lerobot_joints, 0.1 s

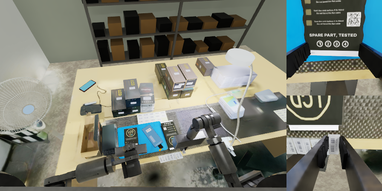R joints 108 -88 -93 -90 -4 111 7, 394 -256 36, 0 0 -100, 19 -98 0, 18. L joints 69 104 -31 -68 7 95 -82, 376 63 21, 28 3 -96, 13 -99 1, 79. Torso joints 201. Base. Camera 62 -4 891, 68 0 -74, 0 -100 0
{"right_j1.pos": 108.2, "right_j2.pos": -87.7, "right_j3.pos": -92.9, "right_j4.pos": -90.3, "right_j5.pos": -3.8, "right_j6.pos": 110.9, "right_j7.pos": 7.1, "right_grip.pos": 18, "left_j1.pos": 68.9, "left_j2.pos": 104.0, "left_j3.pos": -31.1, "left_j4.pos": -67.7, "left_j5.pos": 6.8, "left_j6.pos": 95.1, "left_j7.pos": -82.4, "left_grip.pos": 82, "t1.pos": 201.2, "forward.pos": 0.0, "left.pos": 0.0, "turn_left.pos": 0.0}

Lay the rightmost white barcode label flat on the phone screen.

{"right_j1.pos": 108.7, "right_j2.pos": -87.8, "right_j3.pos": -92.9, "right_j4.pos": -91.5, "right_j5.pos": -3.9, "right_j6.pos": 112.5, "right_j7.pos": 6.9, "right_grip.pos": 12, "left_j1.pos": 68.8, "left_j2.pos": 103.9, "left_j3.pos": -31.0, "left_j4.pos": -67.8, "left_j5.pos": 6.6, "left_j6.pos": 95.1, "left_j7.pos": -82.4, "left_grip.pos": 100, "t1.pos": 201.2, "forward.pos": 0.0, "left.pos": 0.0, "turn_left.pos": 0.0}
